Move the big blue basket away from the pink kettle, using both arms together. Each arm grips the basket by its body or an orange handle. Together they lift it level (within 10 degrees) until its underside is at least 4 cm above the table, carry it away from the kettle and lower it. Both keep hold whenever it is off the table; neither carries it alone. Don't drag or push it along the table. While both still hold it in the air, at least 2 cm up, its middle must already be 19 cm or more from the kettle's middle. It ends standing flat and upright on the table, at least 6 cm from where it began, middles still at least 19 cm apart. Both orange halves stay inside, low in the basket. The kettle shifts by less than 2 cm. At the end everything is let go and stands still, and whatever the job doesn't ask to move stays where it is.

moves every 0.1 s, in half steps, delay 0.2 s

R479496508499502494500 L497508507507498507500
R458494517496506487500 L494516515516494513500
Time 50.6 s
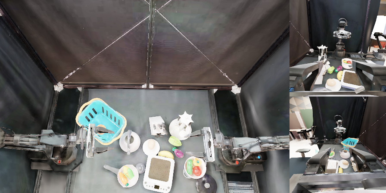C565 R546738301400497498498500600064 L466744307600499503497505600064

R438484529495510483500 L490520524523492518500
R427474537493512483500 L487518529526492522500
R441474532494510487500 L490508526521494517500
R441478534494510487500 L488506526521494517500
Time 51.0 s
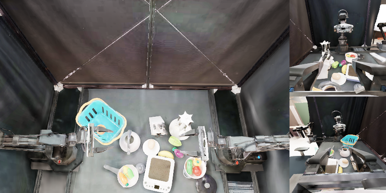C565 R539739303400507501501503600064 L464748310599509506495494600064

R433474538494510489500 L486506527525496518500
R443476532496508490500 L488502522521496517500
R441478534496510490500 L484500525521496517500
R436476539496510490500 L480504528524496520500
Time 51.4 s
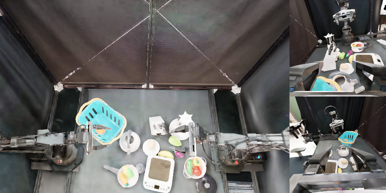C565 R528739308402519505507507600064 L461752314597520511493480598064

R445476536495510493500 L484504525519498517500
R443478538495510493500 L482504525517498519500
R438480541495510493500 L478504526516498522500
R447478537495510495500 L481500521511498518500
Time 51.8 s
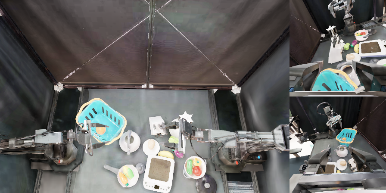C565 R516740313405529509512509599064 L457756318593533517496463593064

R446480542495512495500 L479500520511498518500
R439482545495512493500 L477502522514498522500
R448480541499510496500 L479502520514498520500
R448482543497510496500 L477502520514500522500
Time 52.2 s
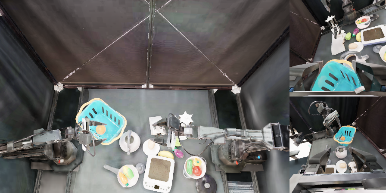C565 R507742317408537513518512598064 L453758321588543521501456590064

R443482548497512496500 L473504521515502526500
R450482543497512496500 L477502520512500522500
R451482545497512496500 L475502518510500523500
R443484548497512496500 L471506519511502529500
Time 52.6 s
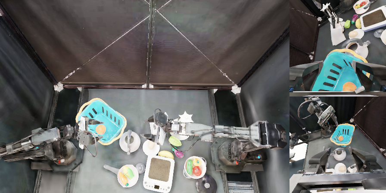C565 R497746323412544516524513596064 L448761325580555525509448585064

R455482546498510498500 L477504518508500525500
R455484548498512498500 L475506518506500525500
R448488551498514498500 L472508517507504529500
R457482544500512500500 L476504516504502526500
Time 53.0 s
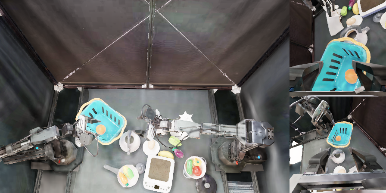C565 R488750329416550520531514594064 L443764327570566527519445582064

R457486548500510500500 L474504515502502526500
R452488553500512500500 L472506513501504530500
R460482549500512502500 L476504512500502526500
R460486551500514500500 L475506510498502527500
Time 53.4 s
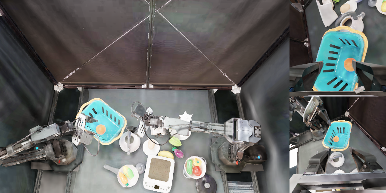C565 R479756335421556524537514592064 L438767330558576528531447579064

R454488552498514500500 L475508510497504531500
R462484549500512502500 L477506510496504525500
R464486551500512502500 L477504510494504527500
R461490555500514502500 L475506510493504530500
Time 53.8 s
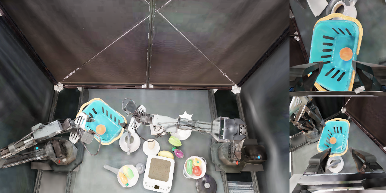C565 R471762341426561528544514588064 L432770331544586526543455578064

R468484550501514504500 L481504507494504525500
R470482550501514504500 L483504505492502524500
R472480549501512506500 L485504505491502522500
R473476547501512506500 L485502507491502520500
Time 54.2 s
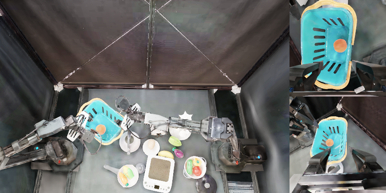C565 R464770348431565532552514584064 L427772332527594521553468579064

R478468540503510506500 L487500506494502515500
R484464535503508508500 L493498505494502511500
R487458531504508510500 L494496503495502509500
R489454528504506510500 L496498503495500509500
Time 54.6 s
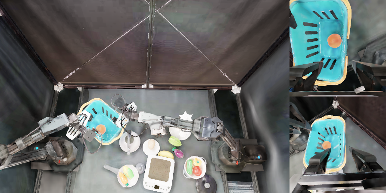C565 R460776352434567534556513582064 L424774333517597516557477579064

R491452530504506510500 L498496502495500507500
R492454528504506510500 L498496502497502507500
R493450530504506510500 L498496502497502505500
R492448528504506510500 L498496502497502505500
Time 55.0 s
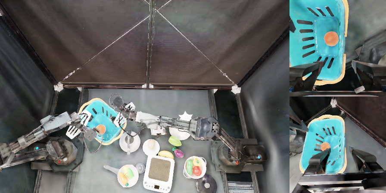C565 R458779354436568536558513580064 L423775333511598513559483579064

R494448525504504510500 L501494504
R495442521504504510500 L502494502
R499438520504504510500 L504492501
R499436516504502512500 L504492501
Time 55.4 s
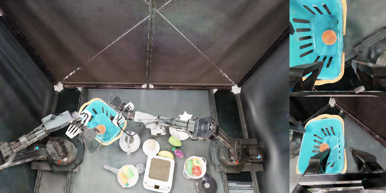C565 R457781356437568536560513579064 L422775333508599512560486579064

R501438518504502512500 L504492501
R501436518504502512500 L504494501
R500440514504502510500
R499446508504500510500
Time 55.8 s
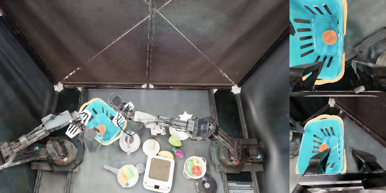C565 R457781357437568537560513579064 L422775333508599512560486579064

R500462502503500506500
R500482502
R500494500
hold
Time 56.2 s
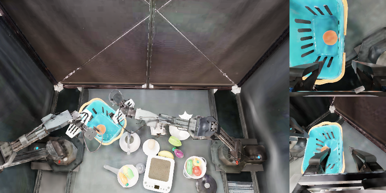C565 R457774358434565538560514579064 L422774333509599512560485579064

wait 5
R496516503 L498524498
R495528505500502500500 L497544496500502502500
R495532507 L495544495
R496548503 L495546495
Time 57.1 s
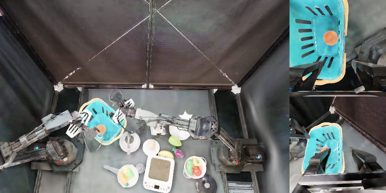C565 R456773359434564539560514579064 L423775333509599512560485578064

R498562500 L495546495
R500572502 L495544493
R504576499499500492500 L495538495
R506576499499500492500 L495534495
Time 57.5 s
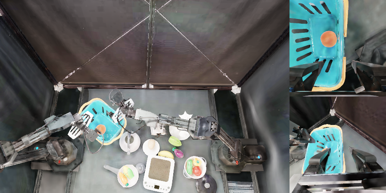C565 R455774359432562540560516578064 L423783334509599512561485578064

R506564499499500492500 L495526495
R506566497496500490500 L495522495
R506566497496500490500 L493524493
R506566499496500490500 L493526495
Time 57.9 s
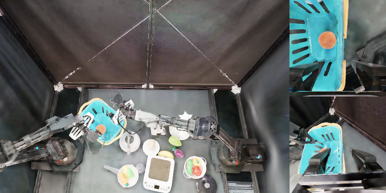C565 R455777360432562540561515578064 L423786334509599512561485578064

R506568497497500492500 L493526495
R506560499497500492500 L493522495
R506556497499500492500 L493516495
R506552497498500490500 L493512495
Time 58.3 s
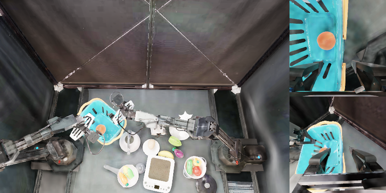C565 R455780359432562540561516578064 L423789333509599512561485578064

R506552499496500490500 L493510493
R506548497496500490500 L493510493
R506546497499500492500 L493508495
R504534499499498494500 L495506497
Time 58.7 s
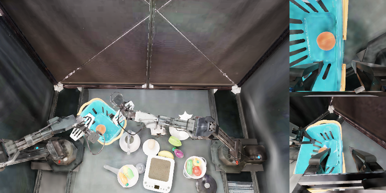C565 R455782359433563540561516577064 L423789333509599512561485578064

R504524497 L498504498
R502514500
R502508500
R502504500
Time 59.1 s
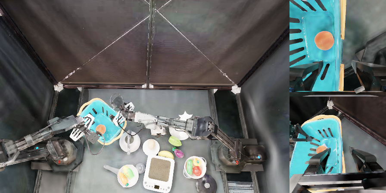C565 R456786359435565539561515578064 L422790333508599512561486578064

hold
hold
hold
hold
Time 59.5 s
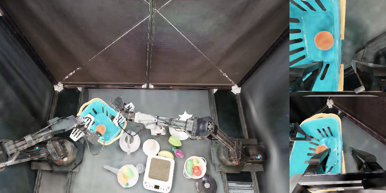C565 R456787359435565539561514578064 L422790333508599512561486578064

R500500500500500500460 L500500500500500500460
R500498502500500500460 L498500500500500500460
R501498504502500500460 L500500500500500500460
R500498502500502500469 L500500500500500500469
R500498502500502500482 L500500500500500500481
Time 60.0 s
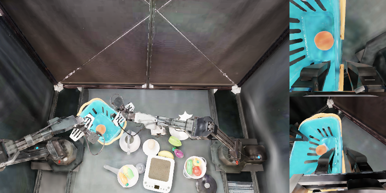C565 R456787359435565539561514578019 L422790333508599512561486578019

R497498496500500500486 L500498500500500500483
R497496496500500500486 L502498500500500500483
R497500496500500500486 L500498500500500500483
R498496498
hold
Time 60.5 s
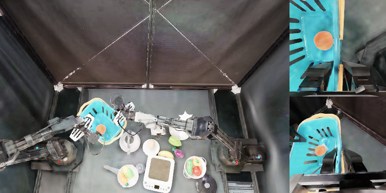C565 R457787360435565539562514578015 L422790333508599512561486578017

R498490498 L500494500
R498486498 L500488500
R497466496 L500468502
R498448502 L500452502
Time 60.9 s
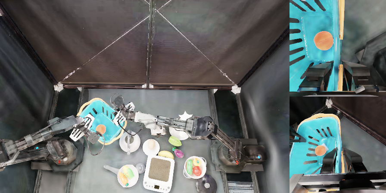C565 R457787360436566539562515577015 L422790332508599511561486578017

R498430500 L502436502
R500418502 L505428503
R500418500 L505434503
R500422500505496503490 L505444505
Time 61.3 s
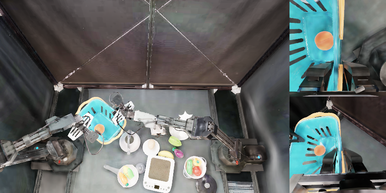C565 R456782359436566539563515576015 L422783332506599510561488578016

R502444500505496503490 L505462505
R502458500505498503490 L505478505
R502466502505498503490 L505486503
R500466502505496503490 L505488505
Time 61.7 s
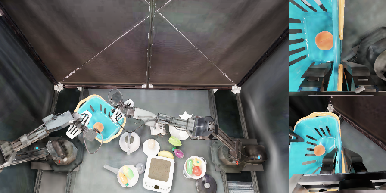C565 R456775359436567539563515576015 L422776332506599510561488579016

R500468502505496503490 L505488505
R500468502507498503490 L505490505
R500472498505498503490 L503494504
R498476498
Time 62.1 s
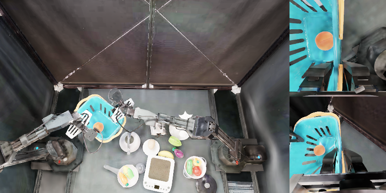C565 R456774360436567539562515577015 L422775332507599511561487579016

R497480496
R497488496
R497486496
R497488496
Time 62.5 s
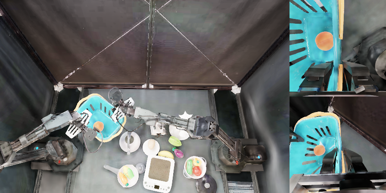C565 R456773360436566539562514577015 L422774333508599512560486578016

R497488496
R497492496
R497492496
R497490496
R497492496
R497494496
R497494496
R497494496
R497496496
R497496496
R497496496
R497496496
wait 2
R499498496
R499498496
hold
R499500496
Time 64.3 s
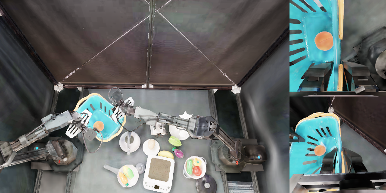C565 R456772360436565540562514577015 L422774333508599512561486578016

R499498496
R499502496
R499502496
R499502496
R502502510 L504500513
R508504523 L507500527
R515502550 L515498552
R520504574 L520494574
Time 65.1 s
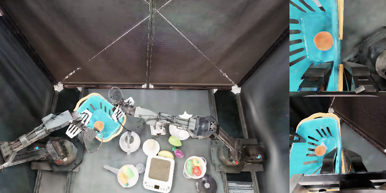C565 R457771361435565540562514577015 L422775334507599511562487578017

R516502558 L518494558
R514508559 L516498560
R515520564 L517504566
R514544559 L514520559
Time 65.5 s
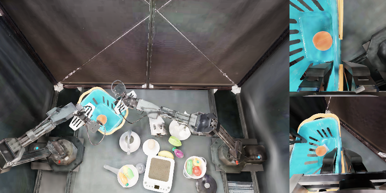C565 R459770370435565540562515577015 L425775343507599511562487578017

R509566541 L511532541
R503570520 L503524520
R501584504495500493490 L499528508
R500590498494500491490 L498534500
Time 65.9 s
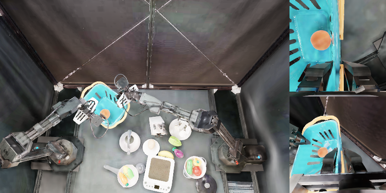C565 R461769379433562541561515578014 L428779352508599512561486578019

R502592498494500491490 L498536498
R501586496494500491490 L498526498
R501578496495500493490 L498520498
R502574498495500493490 L498518498
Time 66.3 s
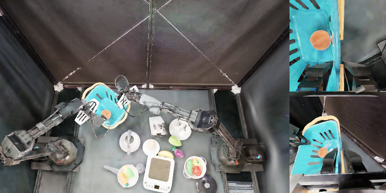C565 R461774380433562541561514578014 L428784352508599512561486578019

R502574498495500493490 L498518500
R501574496495500493490 L498518498
R501566496495500493490 L498512500
R502568498494500491490 L498512498
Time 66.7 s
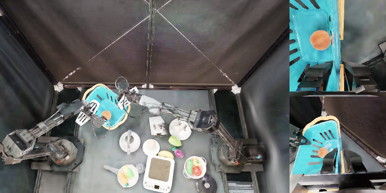C565 R461778380433562541561514578014 L428788352508599512561486578019

R504570497494500491490 L498514498
R504566497495500493490 L498510498
R504560497495500493490 L498504498
R501556496495500493490
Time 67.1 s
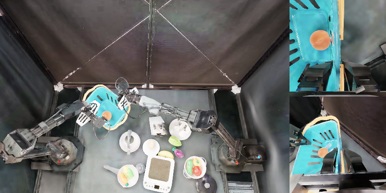C565 R461780380433562541561514578014 L428790352508599512561486578019

R501556496495500493490
R501556496495500493490
R501556496495500493490
R503548495497500492490
